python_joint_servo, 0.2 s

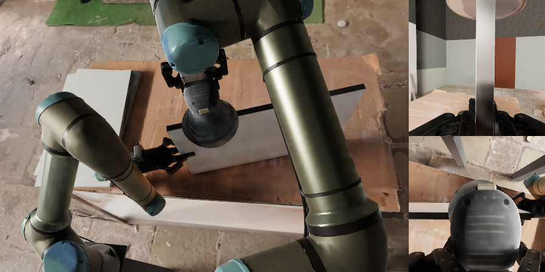R joints 112 -85 61 -66 -90 7, 410 -46 486, 0 0 -100, -25 97 0, 75. L joints 54 -45 137 -275 -129 180, 373 38 183, 25 -97 2, -97 -25 -1, 20. Camera -9 -195 1073, 43 19 -88, 11 -98 -16
right.servo_j([1.947, -1.484, 1.061, -1.151, -1.578, 0.131])
right.gripper.move(0.075)
left.servo_j([0.948, -0.782, 2.397, -4.793, -2.258, 3.142])
left.gripper.move(0.020)

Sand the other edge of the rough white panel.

right.servo_j([1.912, -1.503, 1.082, -1.155, -1.579, 0.096])
right.gripper.move(0.035)
left.gripper.move(0.000)
